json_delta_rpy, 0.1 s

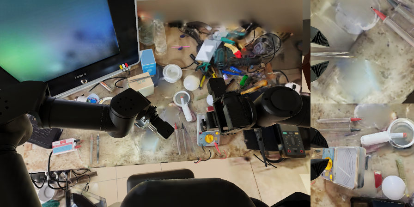R 266 -197 141, 0 0 -100, 0 -100 0, 19. L 335 41 39, 0 -1 -100, -66 75 -1, 24. Camera 163 21 777, 33 -4 -94, -11 -99 0

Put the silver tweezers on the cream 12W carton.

{"left": {"position": {"x": -0.7, "y": 0.5, "z": -5.9}, "grip": 0.27}}
